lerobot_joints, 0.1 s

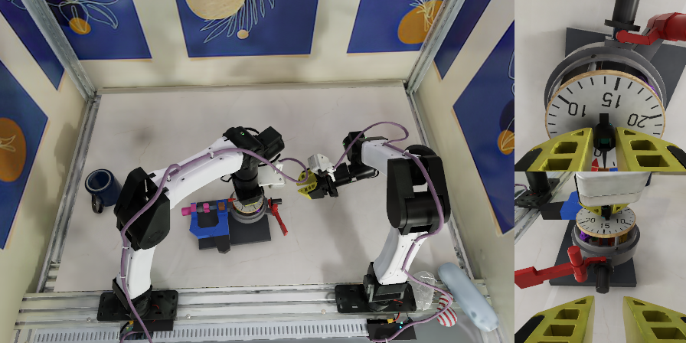R joints 4 104 61 -54 -69 -98, 274 -128 124, -12 93 -35, 99 13 -1, 17. L joints -49 114 100 -74 -1 26, 256 18 118, 2 1 -100, -96 -27 -2, 13. Camera -175 -7 977, 51 0 -86, -3 -100 -1
{"right_j1.pos": 4.2, "right_j2.pos": 104.4, "right_j3.pos": 60.9, "right_j4.pos": -54.5, "right_j5.pos": -69.3, "right_j6.pos": -97.8, "right_grip.pos": 19, "left_j1.pos": -48.9, "left_j2.pos": 114.3, "left_j3.pos": 99.6, "left_j4.pos": -74.1, "left_j5.pos": -0.9, "left_j6.pos": 25.6, "left_grip.pos": 14}

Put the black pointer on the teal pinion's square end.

{"right_j1.pos": 4.2, "right_j2.pos": 104.4, "right_j3.pos": 60.9, "right_j4.pos": -54.5, "right_j5.pos": -69.3, "right_j6.pos": -97.8, "right_grip.pos": 18, "left_j1.pos": -49.0, "left_j2.pos": 114.4, "left_j3.pos": 100.0, "left_j4.pos": -75.2, "left_j5.pos": -1.0, "left_j6.pos": 25.5, "left_grip.pos": 31}
